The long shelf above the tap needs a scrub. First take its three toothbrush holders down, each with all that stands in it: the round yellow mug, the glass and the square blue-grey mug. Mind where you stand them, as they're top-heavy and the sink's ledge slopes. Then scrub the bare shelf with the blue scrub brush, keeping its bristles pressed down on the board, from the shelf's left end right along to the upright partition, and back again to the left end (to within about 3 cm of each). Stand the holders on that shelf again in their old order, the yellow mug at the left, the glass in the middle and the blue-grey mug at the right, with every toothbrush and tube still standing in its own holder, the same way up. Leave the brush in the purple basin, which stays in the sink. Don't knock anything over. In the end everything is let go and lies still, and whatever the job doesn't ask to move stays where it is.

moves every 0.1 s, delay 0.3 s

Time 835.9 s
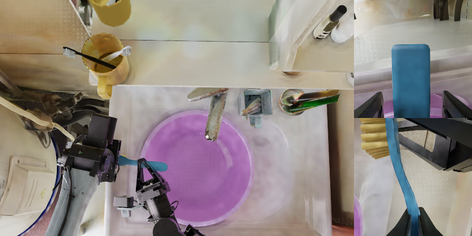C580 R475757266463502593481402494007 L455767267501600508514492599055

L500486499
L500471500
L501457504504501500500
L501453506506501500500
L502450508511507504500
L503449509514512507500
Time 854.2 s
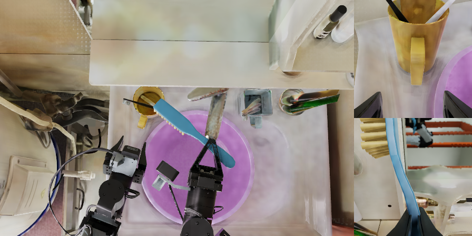C580 R515707274519501598503400501007 L470765278523536590596506473057

R466471517 L498487489503499499500
R474476511502501502494 L499487492503498499500
R474477511502501502494 L500488496503498499500
R470478513 L500490499503498499500
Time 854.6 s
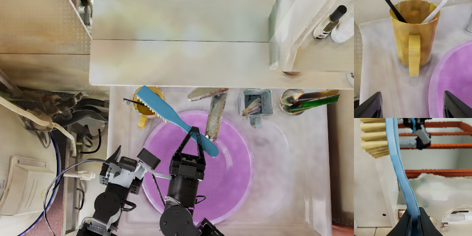C580 R506701280520501598503400501007 L469761272525535590596506472057

R463476517502501502494 L500491500503498499500
R471482511 L500491500503498499500
R471485511 L500490500503498499500
R469487513 L500491500
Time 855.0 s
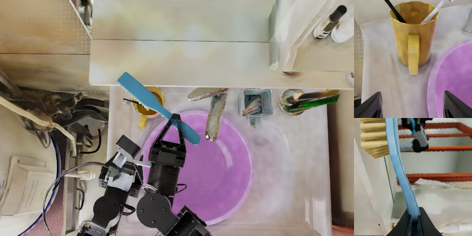C580 R497696285520501598503400500007 L469761270525535591596506472057

R462487517 L500494501
R471492511 L500498501
R472498511
R470501512501500502494
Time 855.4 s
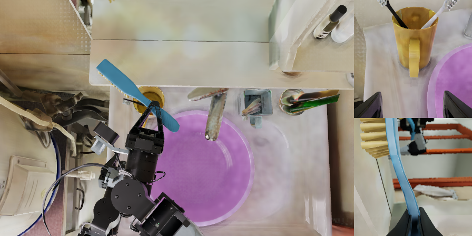C580 R488694290520501598504400500007 L469759270524533591596506473057

R465505516
R472506510
R475511508
R477512507
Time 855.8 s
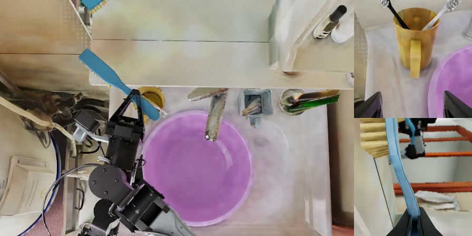C580 R477695297520501598504400500007 L468759270523532592596506474057

R485514503502499502494
R493519499
R503521496
R509524495
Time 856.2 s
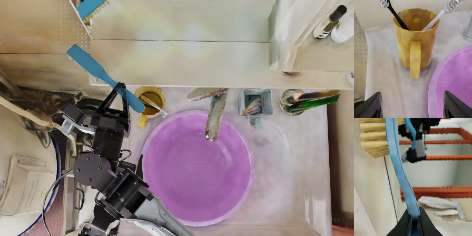C580 R470702302520501598503400500007 L468758271523532592596506474057

R517525494498500497494
R523530495496500494494
R534528497495502493494
R543526499494505491494
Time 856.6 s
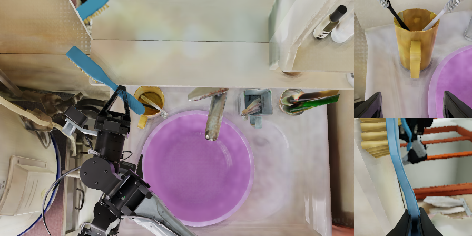C580 R471707301519498598511401495007 L468758271523532592596506474057

R536525501493506490494
R539525501493507490494
R544524500493507490494
R539524500492507490494
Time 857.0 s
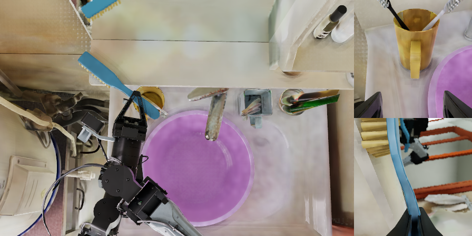C580 R479707299516496599515401493007 L468758271523532592596506474057

R542523501492508490494
R544523499493508491494
R538523499493507491494
R542523499492508491494
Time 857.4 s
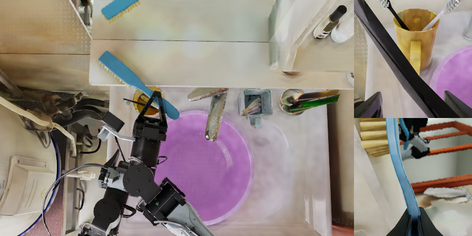C580 R489708298519496598515401493007 L468758271523532592596506474057

R545522498492507491494
R538522498493507491494
R541522499493508491494
R543522498492507491494
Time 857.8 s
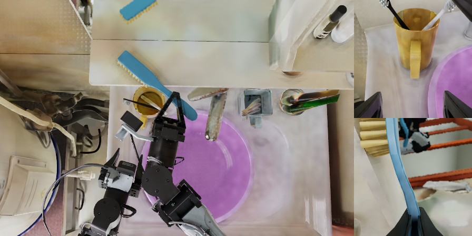C580 R500708298521496598515401493007 L468759271523532592596506474057

R538522498492507491494
R542520498492507491494
R542521497492507491494
R537520497492506492494
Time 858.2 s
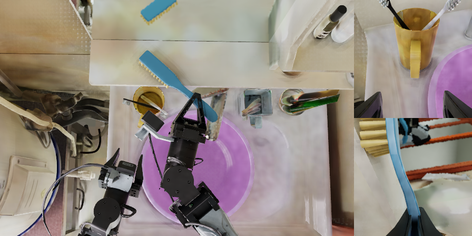C580 R511708298525496597514401492007 L468759271523532592596506474057

R539520495492509492494
R542520493492511492494
R535520494492510492494
R540520491492516493494
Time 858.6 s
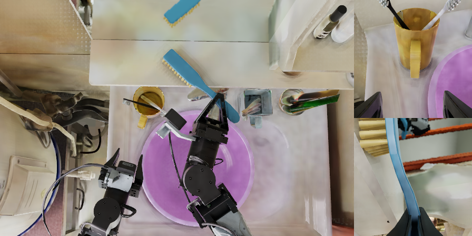C580 R521708297528496596513401492007 L468759271523532592596506474057

R544520487491520493494
R541520488491520493494
R546519486491523494494
R545519486491523494494
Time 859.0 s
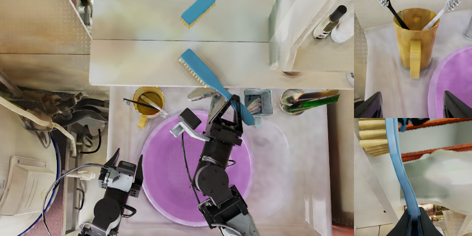C580 R530708296535496594513401491007 L468759271523532592596506474057

R543518486491522494494
R541516486491520494494
R536514487490517494494
R532513488491515494494
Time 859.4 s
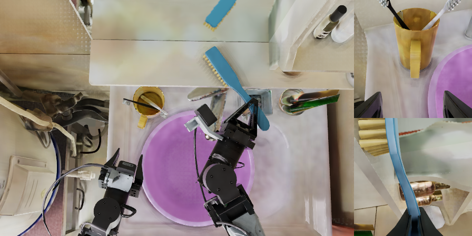C580 R539708294547496588512401489007 L468759271523532592596506474057

R528512489491514494494
R523513491491512494494
R521511491491510494494
R521510492491510495494
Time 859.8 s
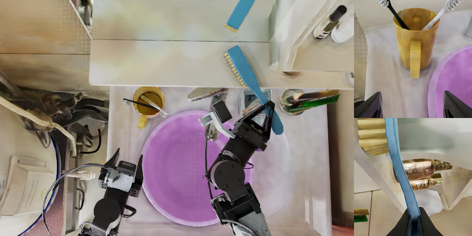C580 R548708293558497581510401489007 L468759271523532592596506474057

R521509492492510495494
R520508492493509495494
R519508493493509495494
R515509493492508495494
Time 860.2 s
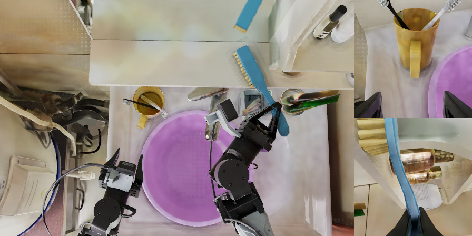C580 R552708292562498579509401490007 L468759271523532592596506474057

R511509494492506496494
R510509494493506496494
R510508494494506496494
R509508494493506496494
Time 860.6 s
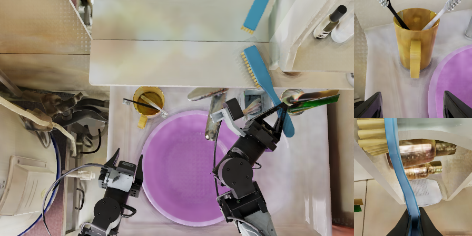C580 R554708292564498577508401490007 L468759271523532592596506474057

R509509495493505496494
R509508495494505496494
R507508496495504497494
R506508497495504497494
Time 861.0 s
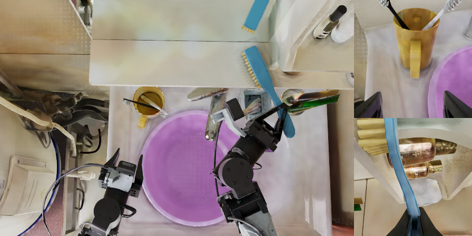C580 R555708291565498576508401491007 L468759271523532592596506474057

R505508497495503497494
R504508498496503497494
R504508498496503498494
R503508499496502498494
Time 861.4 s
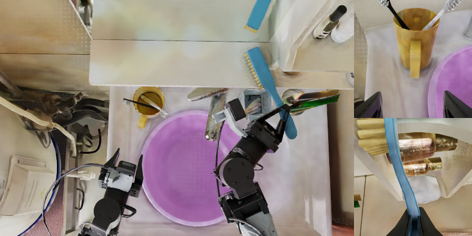C580 R556707291566498575507401492007 L468759271523532592596506474057

R502508500497501499494
R502508500497501499494
R502508500497501499494
R502508500497501499494
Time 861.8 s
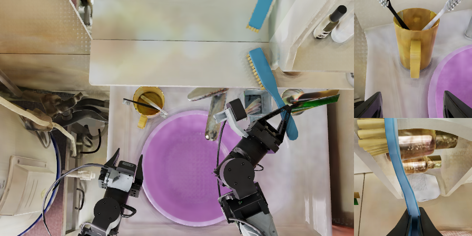C580 R556707290567498574506400492007 L468759271523532592596506474057

R501508500497501499494
R501508500497501499494
R501508500497501499494
R501508500497501499494
R495509501497500499494
R489510502497498499494
R475511505497493499494
R461511508497487499494
R449511512497481499494
R436511518497473498494
R440511519498474499494
R432510523498469499494
R426510526498466499494
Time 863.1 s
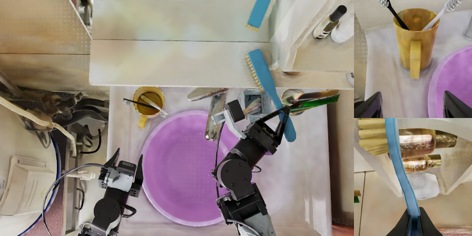C580 R555707289567499574506400493007 L469759271523532592596506474057

R431510525498468499494
R425510524498469499494
R420511523498471499494
R427511520498473500494
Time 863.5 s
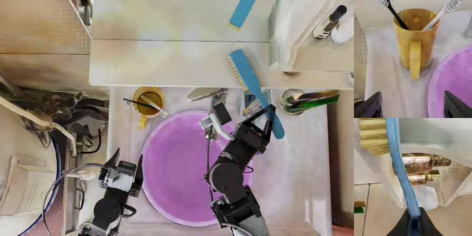C580 R547707291558498581506400494007 L469759271523532592596506474057

R440511516498477500494
R438511515498478500494
R424511516499477500494
R429511515499478500494
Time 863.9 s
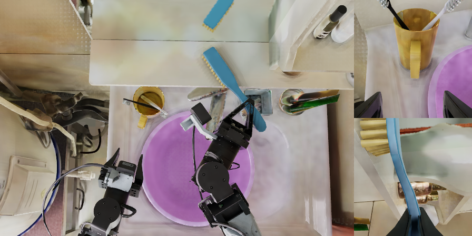C580 R537707294549498587506400495008 L469759271523532592596506474057

R442511511498480499494
R440511511498481499494
R426511512498480499494
R430511511499480500494
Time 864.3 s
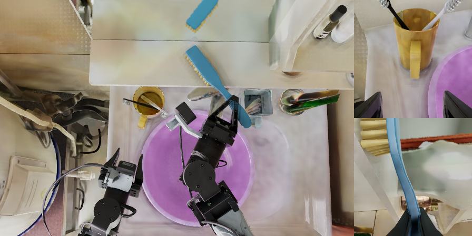C580 R529707296545498589507400495008 L469759271523532592596506474057

R428512509499481500494
R426511509498481499494
R431511508498482499494
R429512507499482500494
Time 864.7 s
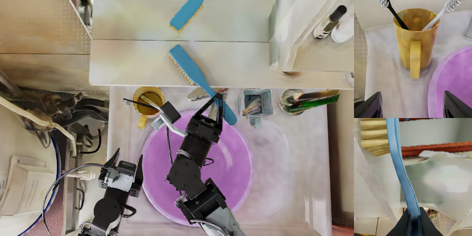C580 R521707297542498591506400495008 L469759271523532592596506474057

R425512508499482499494
R432512507499482499494
R429512505499482499494
R425512506498482499494
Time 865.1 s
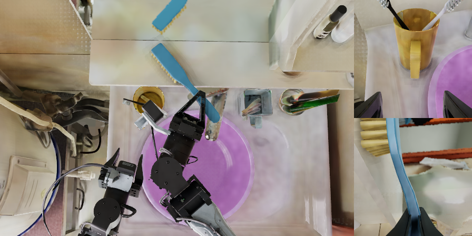C580 R510707298539499592507400496008 L469759271523532592596506474057

R431513505499482499494
R431513503499482499494
R432513503499482499494
R430512503499482499494
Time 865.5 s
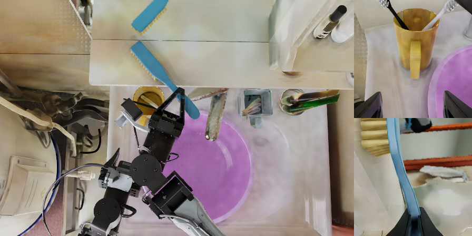C580 R501707300537499593507400496008 L469759271523532592596506474057

R433510501499482499494
R438508501499483499494
R442506500499483499494
R445505499499484499494
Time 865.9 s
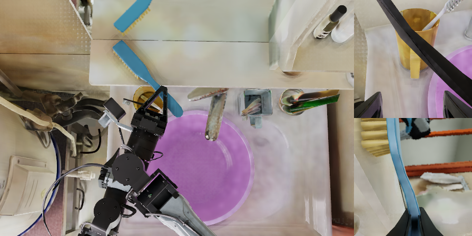C580 R491706301535499594507400496008 L469759271523532592596506474057

R449505499499484499494
R448503499500484500494
R446500499500484500494
R449501498500484501494
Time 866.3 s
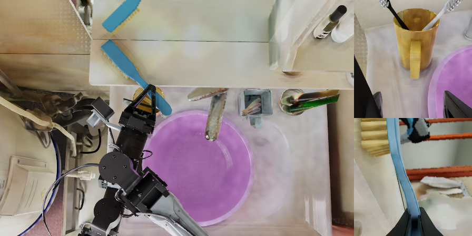C580 R486706301534499594506400497008 L469759271523532592596506474057

R454503497501484501494
R458503497501485502494
R459504497501485501494
R459504497501485502494
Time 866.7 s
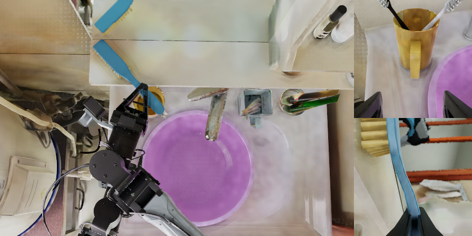C580 R482705302533500594505400499008 L469758271523532592596506474057

R460504497501485501494
R464503497501486501494
R473502499501488500494
R482501502500491500494
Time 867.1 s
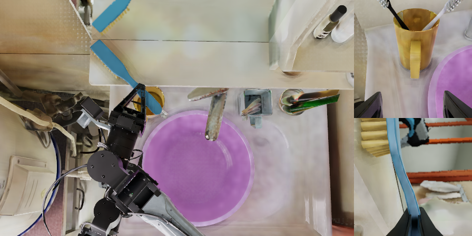C580 R479705301531500595505400498008 L469758271523532592596506474057

R490501503500494499494
R493501503500495500494
R495502502500497500494
R498502501
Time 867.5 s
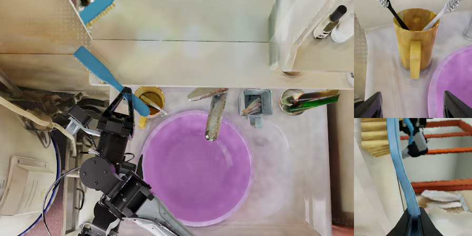C580 R473706300523500597506400498008 L469758271523532592596506474057

R499502501
hold
hold
hold
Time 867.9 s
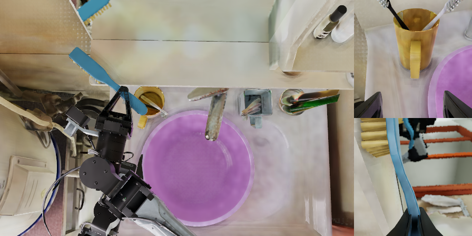C580 R471706301520499598506400498007 L469758271523532592596506474057

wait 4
R502494499
R503487497
R509475485498501502494
R515464474497501505494
R522466461495502509494
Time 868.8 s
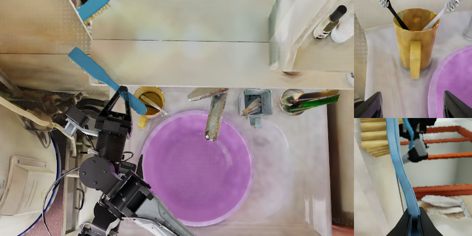C580 R471706301520500598506400498007 L469758271523532592596506474057

R528470454495504513494
R534474453496507517494
R532476465500508517494
R536478467501510519494
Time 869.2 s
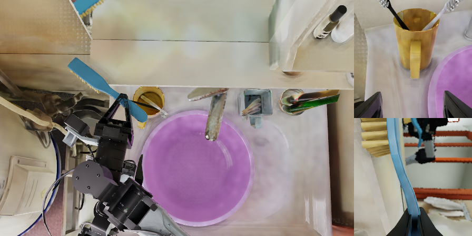C580 R472704294517509598504400509007 L469758271523532592596506474057

R542466464503511526494
R547454458504513531494
R539439468511512532494
R529435482515511531494
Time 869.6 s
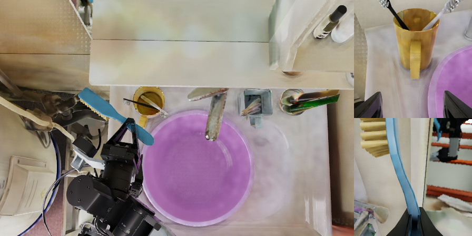C580 R476714283518526595499404527007 L469758271523532592596506474057

R525442491515509524494
R532457484509510523494
R540465474504510526494
R540465472504511528494
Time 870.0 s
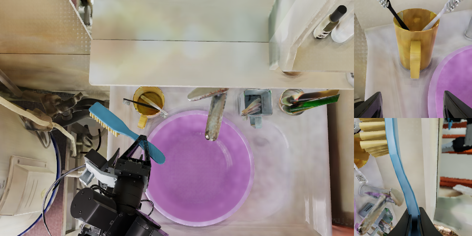C580 R481713275520533592512406531007 L469758271523532592596506474057

R538468476505512533494
R537476479503512534494
R535480483503511530494
R535484486502512530494
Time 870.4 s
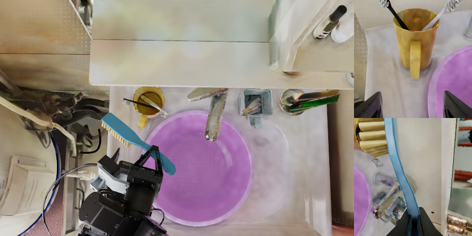C580 R487717270522542588517410539007 L469758271523532592596506474057

R538488488501513530494
R537485490502513527494
R535486489501512527494
R535489488500512528494
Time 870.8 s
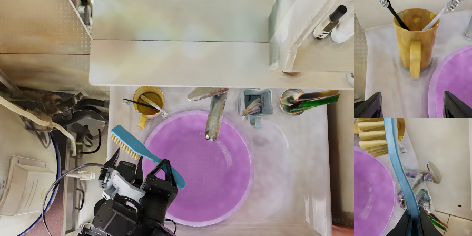C580 R492723263518555582534418547007 L469758271523532592596506474057

R532488491501511526494
R530489492501512527494
R529492491500512527494
R527490492501511524494
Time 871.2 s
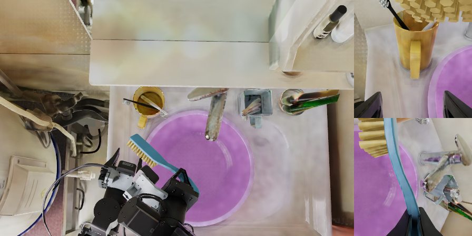C580 R501733258516568572548431554007 L469758271523532592596506474057

R526491493501511524494
R526495493500511525494
R525493494500510523494
R523494494500510523494
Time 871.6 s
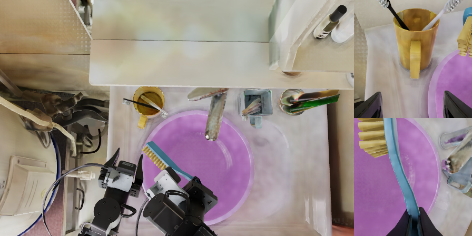C580 R509743253509579560563449559007 L469758271523532592596506474057

R521497493500510524494
R520495495500510521494
R520497495500509521494
R519500496500509522494
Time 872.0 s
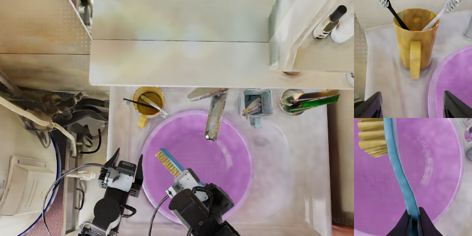C580 R517752249500587549573467560007 L469758271523532592596506474057

R519498496500509520494
R512502502502507517494
R507507508504506516494
R507514509503506514494
